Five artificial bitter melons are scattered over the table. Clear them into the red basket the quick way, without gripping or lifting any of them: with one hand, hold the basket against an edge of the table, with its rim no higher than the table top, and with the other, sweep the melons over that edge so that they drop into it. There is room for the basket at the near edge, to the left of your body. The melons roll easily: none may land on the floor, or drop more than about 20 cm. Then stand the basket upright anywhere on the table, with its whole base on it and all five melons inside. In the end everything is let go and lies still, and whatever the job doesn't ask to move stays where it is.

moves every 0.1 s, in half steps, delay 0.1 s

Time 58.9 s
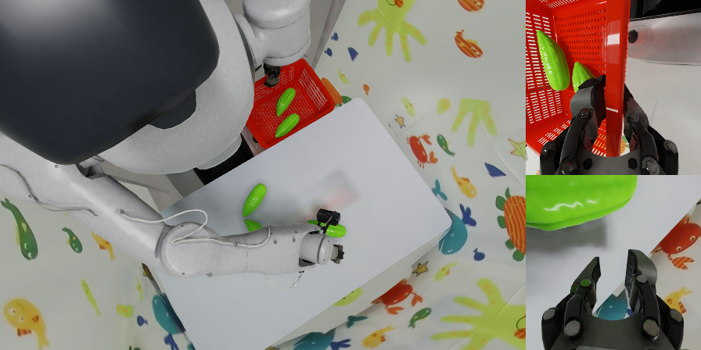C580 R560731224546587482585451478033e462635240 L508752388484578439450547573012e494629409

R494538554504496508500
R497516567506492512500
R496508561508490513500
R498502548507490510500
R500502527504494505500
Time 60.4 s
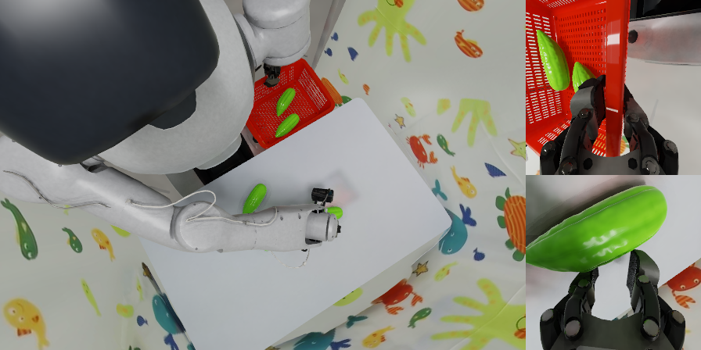C580 R558734244534594495593465487038e466639248 L508752388484578439450547573012e494629409

hold
hold
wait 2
R494504533499490504505
R491506562500480510505
R496504551501484506500
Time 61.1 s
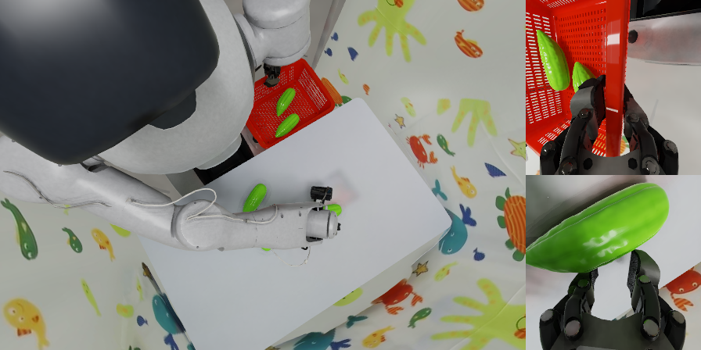C580 R557735250531595496595469494042e466639250 L508752388484578439450547573012e494629409

R497502549502484504507
R491500555501478508507
R487502574505472511505
R487502584507474510500
R482504581507472507500
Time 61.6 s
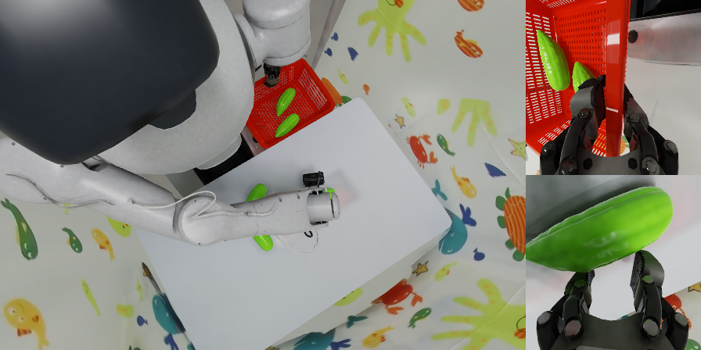C580 R554735265524597503596476516049e466642253 L508752388484578439450547573012e494629409

R481502582511472505500
R473502569509476504500
R469500561508482503500
R462502554510496507500
R458504553512506511500
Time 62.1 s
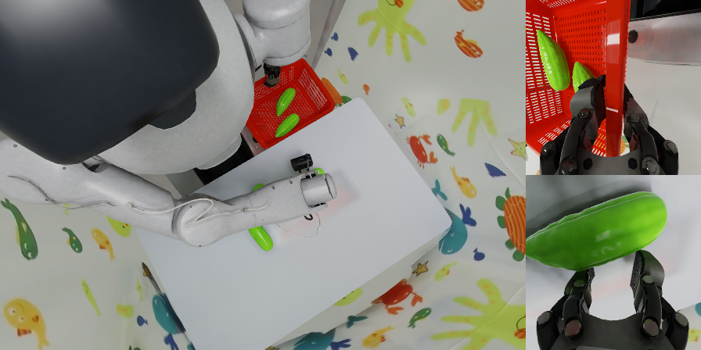C580 R547735281519597513594478527049e464645253 L508752388484578439450547573012e494629409

R458504553514518512500
R457502550512524514500
R458502559515528513500
R462502561515530510500
R467502567514530508500e485520497
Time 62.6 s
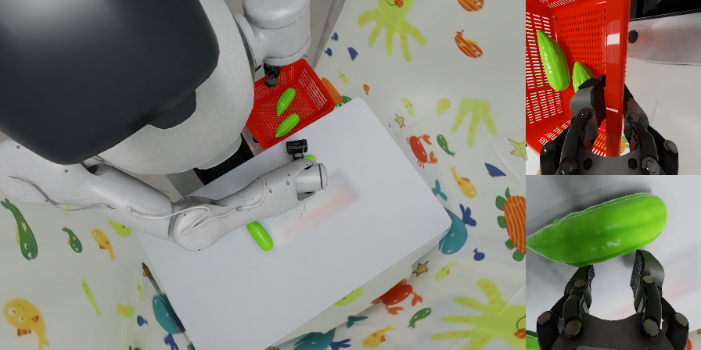C580 R537736296513597522599487501049e461650251 L508752388484578439450547573012e494629409

R470502570512528504500e491512499
R475502563506520499500
R474502568507518497500
R478502573510516497500
R482502573514512498500
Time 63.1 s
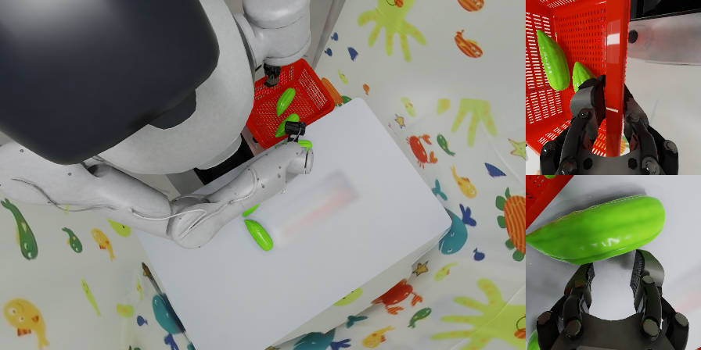C580 R532736311518595524598485483049e458654253 L508752388484578439450547573012e494629409

R485502573524504500500
R486502571532500503500
R493502566532496500500
R495502565531492498500
R495456535518494498500
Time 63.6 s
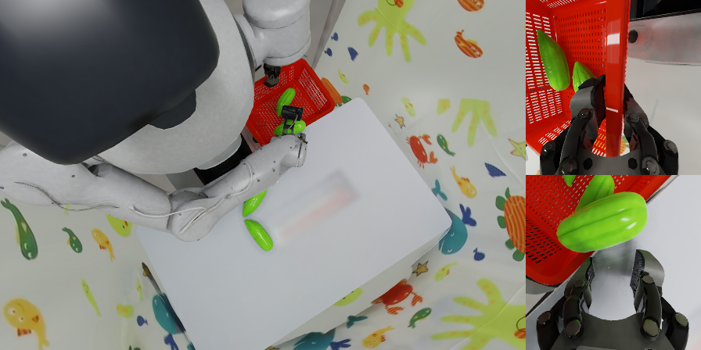C580 R530735329518586548598489482049e455658254 L508752388484578439450547573012e494629409

R492408504
R496380475
R493384454
R498434462
R503478482
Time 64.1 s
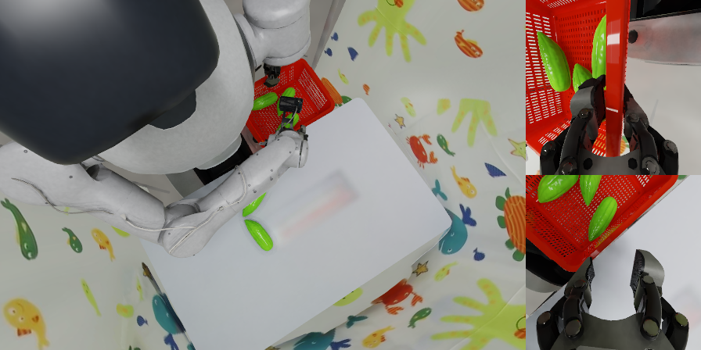C580 R528713325518584550598489483049e454655247 L508752388484578439450547573012e494629409

R499500494
hold
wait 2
R500500500e500498497
R497496505506504502500e499496492
R488492511513508506500e496492485
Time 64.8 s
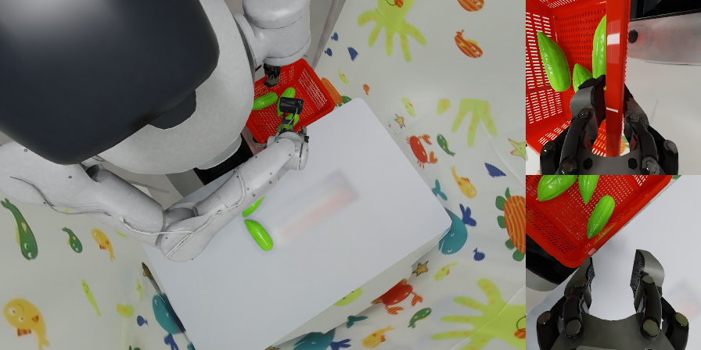C580 R527712325518584552598490481049e453654244 L508752388484578439450547573012e494629409

R481488513516512509500e495488477
R476486513519516511500e492482470
R472484512521520515500e489478463
R469484505522526518500e487474459
R468484500521532519500e483468454
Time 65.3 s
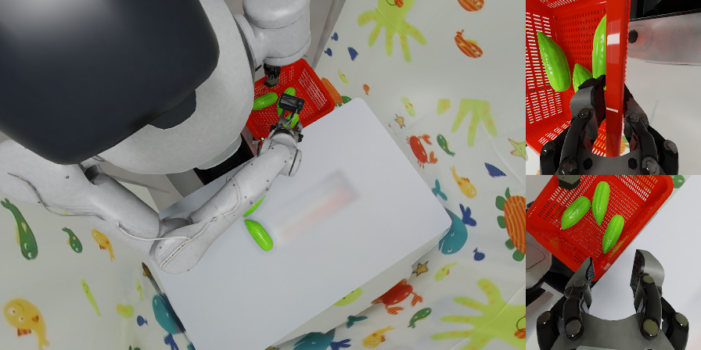C580 R522707330519574564593507464049e451650237 L508752388484578439450547573012e494629409

R466490489520536524500e481464450
R466496476518540527500e479460451
R469504461514546529500e477456449
R466510447508550530500e474452450
R465520431504552532500e472450453
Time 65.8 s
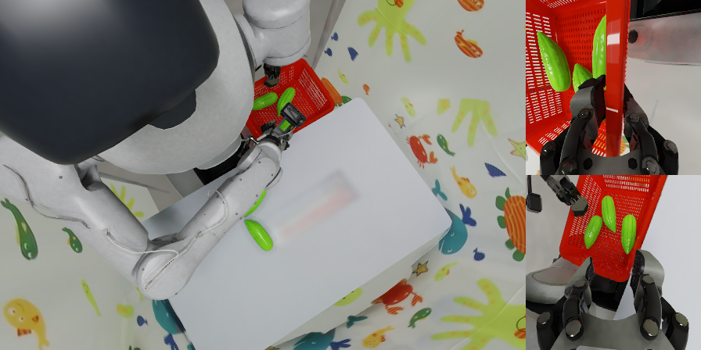C580 R514706324528569566567536435049e446640226 L508752388484578439450547573012e494629409

R460528418499554533500e471448455
R453538403490554535500e468448458
R443540396486552534500e468448463
R435540391481552533500e465448466
R425538388479548534500e465450470
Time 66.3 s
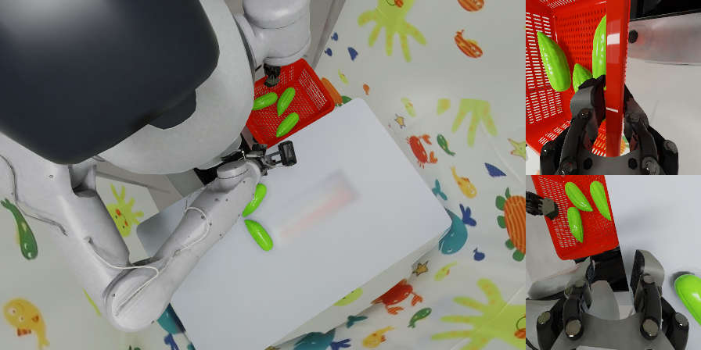C580 R500716298532585542509541409049e438627216 L508752388484578439450547573012e494629409

R417532392477542533500e467454474
R415526398476538530500e469458478
R417518410476532527500e471462482
R424512424478526524500e475468487
R437506441485520518500e480474491
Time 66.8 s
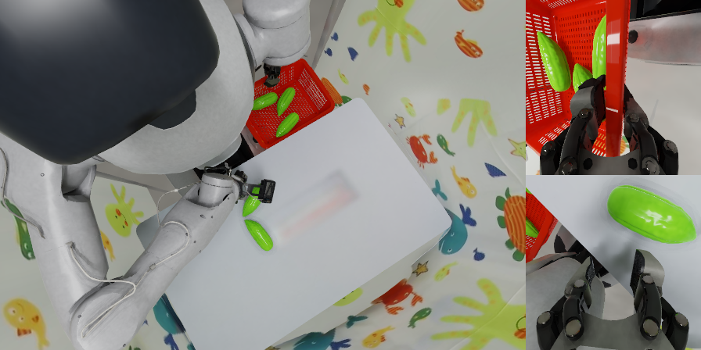C580 R481721277519597518475522406049e432619211 L508752388484578439450547573012e494629409

R451502455488514514500e483480493
R469502471491508509500e491488496
R488500489e497496498
R498500496
hold
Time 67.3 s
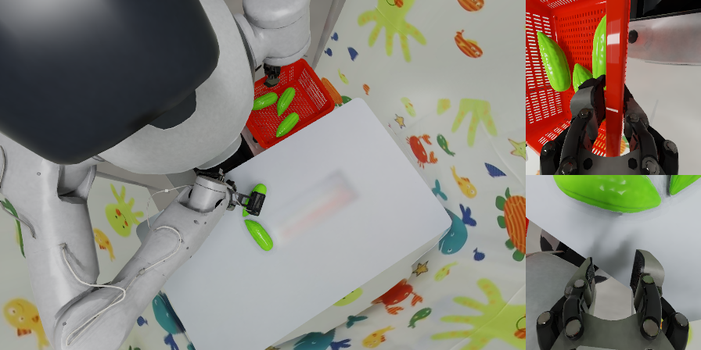C580 R474721271513599511467515407049e430616210 L508752388484578439450547573012e494629409

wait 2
R501528498498498499500
R502558497
R502574501
R506572502e539528520
R533546501493500495500e553516525
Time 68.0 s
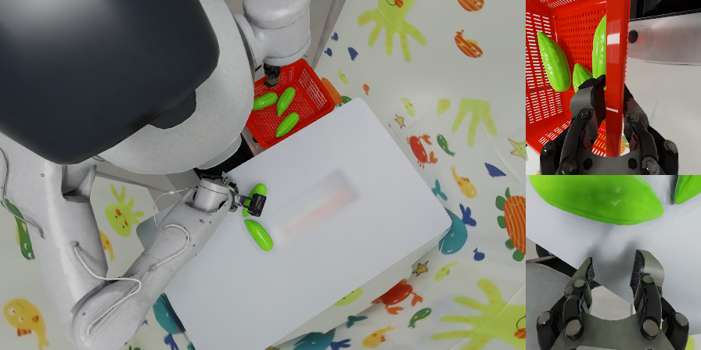C580 R477734270515598510468514406049e435621213 L508752387484578439450547573012e494629409

R557520496486498492500
R563506501485492490500
R559502500484486488500
R544500497490474493500e559462532
R535500495497464498500e559442532
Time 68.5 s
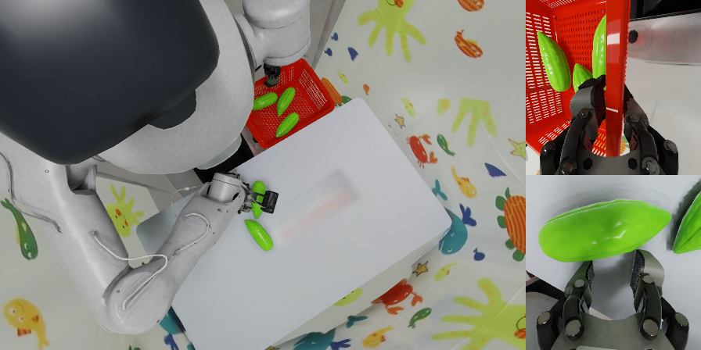C580 R489736270521598503481507402049e446619219 L508752387484578439450547573012e494629409

R534500480496458499500
R534500483496458499500
R535500485496460499500
R535500493498460499500
R537500497498460499500
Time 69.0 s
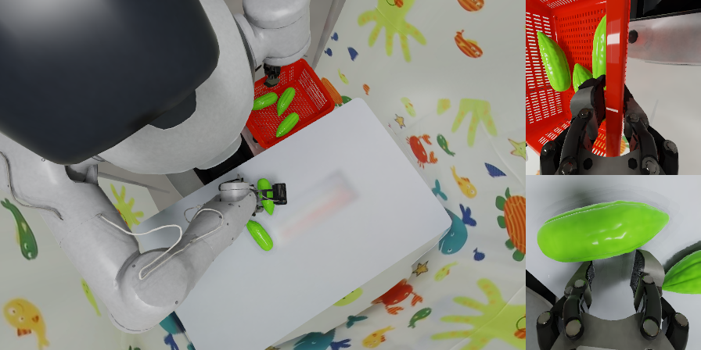C580 R497736268519598510514507401049e455611225 L508752387484578439450547573012e494629409

R538500498497460500500
R542500503497460500500e516506516
R543502506497462498500e510516510
R544502521501464498500
R543502526500462500500
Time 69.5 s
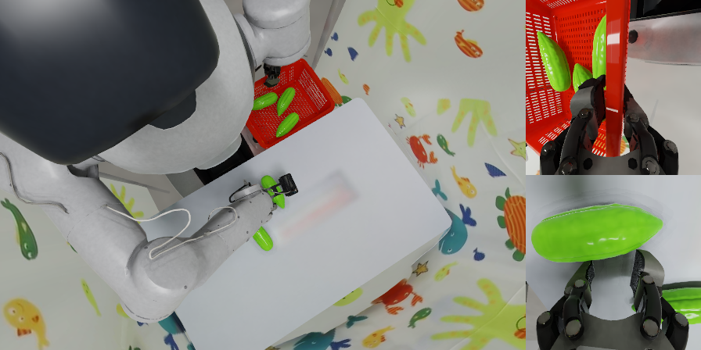C580 R506736270515598515547506412049e460611230 L508752387484578439450547573012e494629409

R547500533498460499500
R547502538498460499500e515534520
R546502550500460500500e512546518
R548502561503464500500
R543502567503466500500
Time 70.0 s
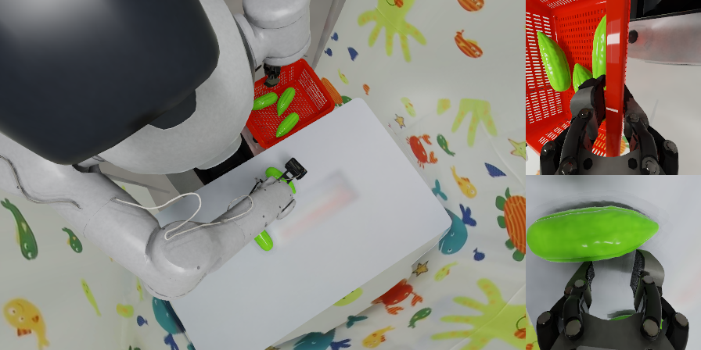C580 R517736279509598518575506434049e465617237 L508752387484578439450547573012e494629409

R538500571501468498500e520540541
R534500570501472498500e512548535
R529500577503476500500
R525502579503476500500
R522500584504478501500e489590534
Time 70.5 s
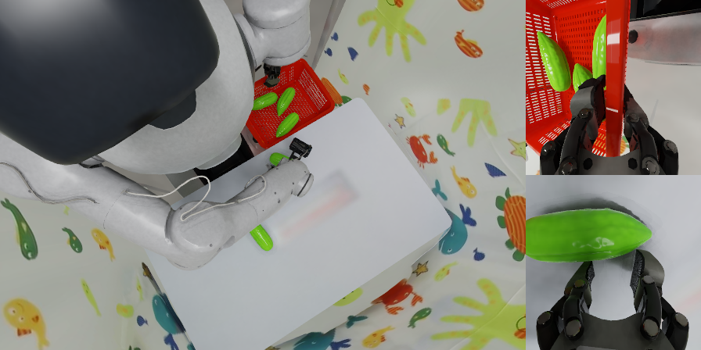C580 R526735295504598518591504458049e468628246 L508752387484578439450547573012e494629409

R518500586507482490500e487572522
R514502591512484479500
R507502583512482476500
R505502577512480479500
R499500578520478485500e484542508
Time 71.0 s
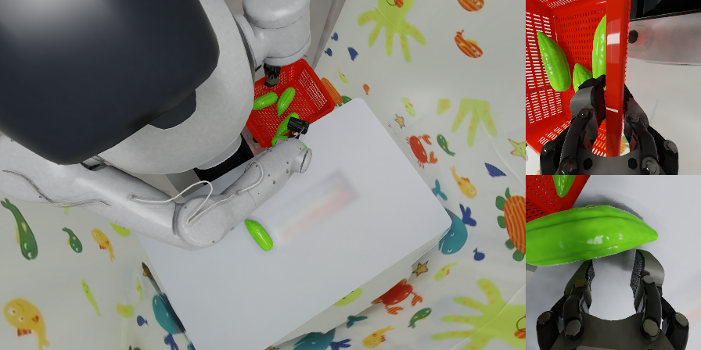C580 R530735313516595527595492471049e467639250 L508752387484578439450547573012e494629409

R496500578527476490500e479550509
R496502578533484494500
R497502574534488497500
R494454540520494499500
R493408507e488486458
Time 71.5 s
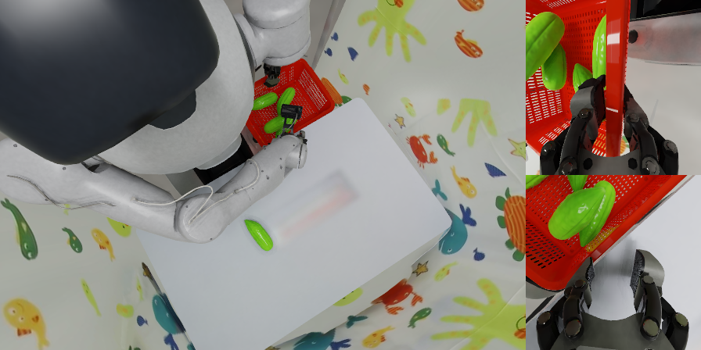C580 R529730330516585550598492483049e463644249 L508752387484578439450547573012e494629409

R493380478e480472435
R490384459
R494432467
R500476486
hold
